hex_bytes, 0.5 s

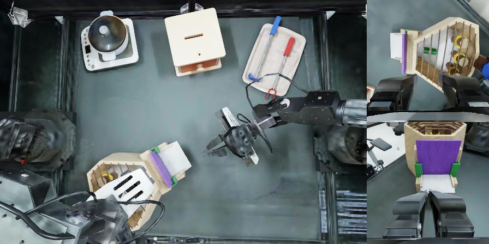R 43 568 -30, -78 42 -45, -50 0 86, 0. L -136 459 -94, -1 100 1, -80 0 -60, 34. Camera 702, -3 100 9, 100 3 0

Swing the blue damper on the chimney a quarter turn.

800800800800800800FFF722B42735804810701790
